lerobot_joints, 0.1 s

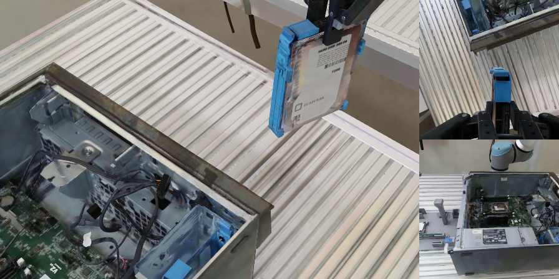R joints 109 -62 50 -78 -90 -51, 602 348 364, -1 0 -100, -94 35 0, 24. Camera 825 -116 729, -43 52 -74, 77 64 0
{"j1.pos": 109.1, "j2.pos": -62.1, "j3.pos": 50.4, "j4.pos": -78.2, "j5.pos": -89.7, "j6.pos": -51.1, "grip.pos": 29}

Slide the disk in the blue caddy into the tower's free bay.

{"j1.pos": 107.1, "j2.pos": -64.9, "j3.pos": 53.3, "j4.pos": -78.5, "j5.pos": -89.9, "j6.pos": -55.5, "grip.pos": 0}
